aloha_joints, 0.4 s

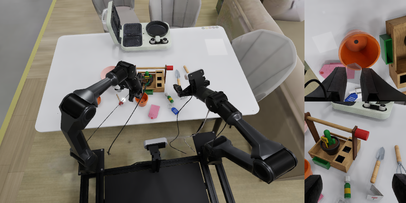R joints 23 52 -35 1 18 -1, 279 -180 223, 79 32 -53, 37 -93 -1, 82. L joints -34 103 -82 -8 63 -103, 299 42 122, 6 -18 -98, 94 -33 12, 15. Camera -188 3 885, 50 -3 -87, -7 -100 -1
[-0.595, 1.803, -1.428, -0.142, 1.100, -1.801, 0.18, 0.404, 0.914, -0.616, 0.023, 0.307, -0.014, 0.99]

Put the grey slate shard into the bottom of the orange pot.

[-0.609, 1.897, -1.531, -0.105, 1.137, -1.890, 0.00, 0.404, 0.914, -0.616, 0.023, 0.307, -0.014, 1.00]
